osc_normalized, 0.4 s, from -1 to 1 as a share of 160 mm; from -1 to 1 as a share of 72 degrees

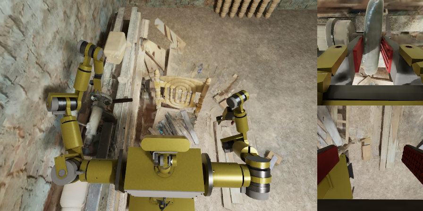R 409 -436 288, -1 -2 -100, -2 -100 2, 83. L 495 418 507, -1 26 -96, 100 -1 -1, 25. Camera -151 12 1445, 52 2 -86, 3 -100 -1

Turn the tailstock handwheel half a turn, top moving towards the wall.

[0.000, 0.000, 0.000, 0.000, 0.000, 0.000, -1.00, 0.000, 0.161, -0.011, -0.123, -0.001, -0.005, 0.51]
